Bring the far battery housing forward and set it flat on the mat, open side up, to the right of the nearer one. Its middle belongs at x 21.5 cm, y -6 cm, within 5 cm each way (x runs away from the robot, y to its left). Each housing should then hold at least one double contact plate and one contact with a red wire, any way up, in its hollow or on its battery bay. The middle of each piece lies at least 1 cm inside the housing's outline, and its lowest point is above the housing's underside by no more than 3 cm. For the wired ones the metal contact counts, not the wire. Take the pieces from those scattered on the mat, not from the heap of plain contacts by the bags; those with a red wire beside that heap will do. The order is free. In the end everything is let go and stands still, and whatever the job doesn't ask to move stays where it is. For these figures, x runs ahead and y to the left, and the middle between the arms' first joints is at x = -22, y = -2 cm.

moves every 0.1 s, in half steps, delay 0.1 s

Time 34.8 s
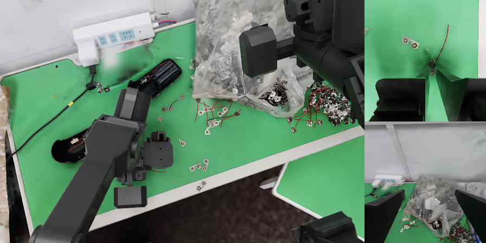C576 R535620320475562574595500532086 L472692273500600500506500400007

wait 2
L500492500
L500484500500500500506
L486472504500484500500
L472462505502468498500
L459458509502460498500
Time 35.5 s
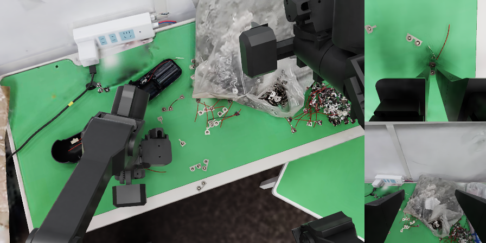C576 R535620320475562574595500532086 L470688274500600500516500401007

L453458510500460500500
L470474506500476500500
L490490501500492500500
hold
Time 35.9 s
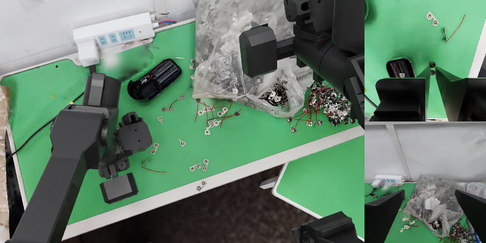C576 R535620320475562574595500532086 L464682276500600500534500406007

hold
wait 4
L471492510500490500500
L411476527500472500500
L357462531500454500500
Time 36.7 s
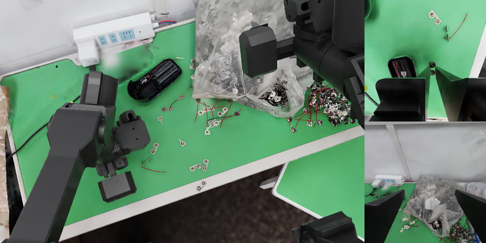C576 R535620320475562574595500532086 L457680278500600501541501409007

L373466517500460500500
L438484505500480500500
L488496501
hold
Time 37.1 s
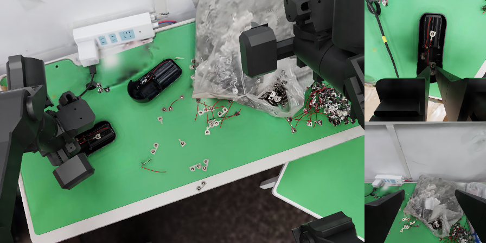C576 R535620320475562574595500532086 L441676280500600500556500417007

hold
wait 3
L498526500
L494570503500494500500
L494582499500492500500
